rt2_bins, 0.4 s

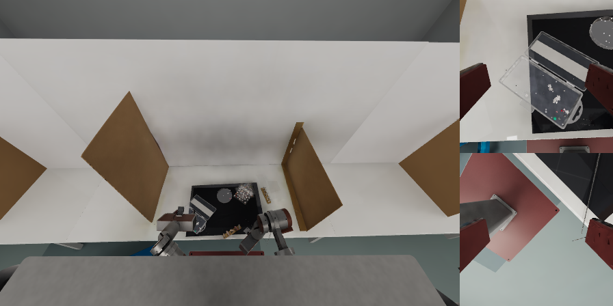R 238 -125 102, 1 1 -100, 67 -75 0, 84. L 366 217 151, 64 -1 -77, -2 -100 -1, 84. Base. Camera 63 -3 970, 66 -1 -75, -1 -100 1

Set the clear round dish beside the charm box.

0 128 128 128 128 128 128 0 128 128 128 128 128 128 0 144 127 128
